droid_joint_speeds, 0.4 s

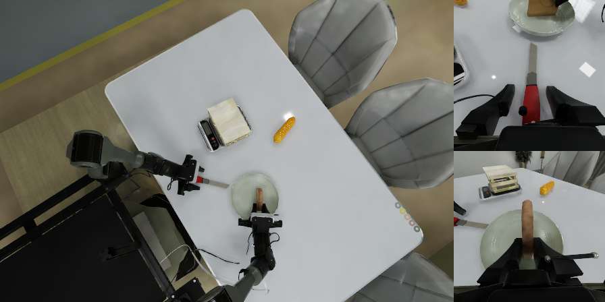R joints -3 118 -58 -82 -46 42, 424 -133 49, 46 72 -53, 84 -54 -1, 16. L joints -35 99 -29 30 -18 -23, 279 88 18, 47 -44 -76, -68 -73 0, 57. Camera 295 -110 1165, 12 20 -97, 86 -51 0

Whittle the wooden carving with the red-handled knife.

[0.00, 0.00, 0.00, 0.00, 0.00, 0.00, 1.00, -0.01, 0.00, 0.04, -0.08, -0.05, 0.09, 0.47]
